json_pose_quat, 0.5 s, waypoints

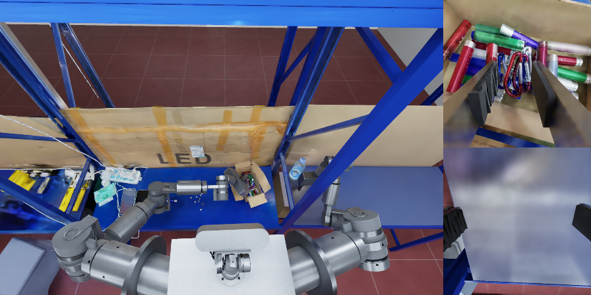R 408 -523 75, -2 1 -100, 2 -100 -1, 96. L 460 -157 57, 27 -52 -81, -88 -47 1, 28. Camera -128 36 1299, 57 -4 -82, -4 -100 1
{"right": {"position": [0.408, -0.523, 0.075], "rotation": [0.006, -1.000, -0.012, 0.009], "gripper": 0.096}, "left": {"position": [0.460, -0.157, 0.057], "rotation": [0.161, 0.815, -0.490, 0.263], "gripper": 0.028}}

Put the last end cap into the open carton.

{"left": {"position": [0.459, -0.157, 0.110], "rotation": [0.159, 0.813, -0.494, 0.262], "gripper": 0.027}}
